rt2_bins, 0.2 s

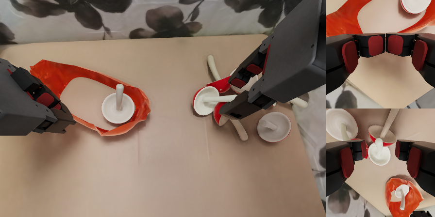R 491 -202 124, 1 13 -99, -91 42 5, 85. L 485 267 93, 20 -10 -97, -79 -60 -10, 1. Camera 278 45 638, 33 -10 -94, -5 -99 9

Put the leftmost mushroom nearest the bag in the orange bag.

0 128 130 115 128 128 128 76 128 128 128 128 128 128 255
